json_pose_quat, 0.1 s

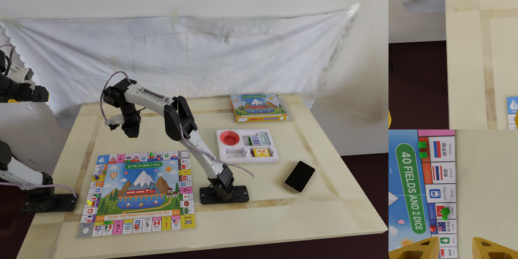R 247 25 146, 1 2 -100, 100 2 2, 23. L 275 390 328, 52 0 -85, -1 -100 0, 94. Camera -437 -198 863, 70 -4 -72, -5 -100 1
{"right": {"position": [0.247, 0.025, 0.146], "rotation": [0.000, -0.702, -0.713, -0.011], "gripper": 0.023}, "left": {"position": [0.275, 0.390, 0.328], "rotation": [0.001, -0.963, 0.005, -0.270], "gripper": 0.094}}

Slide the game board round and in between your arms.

{"done": true}
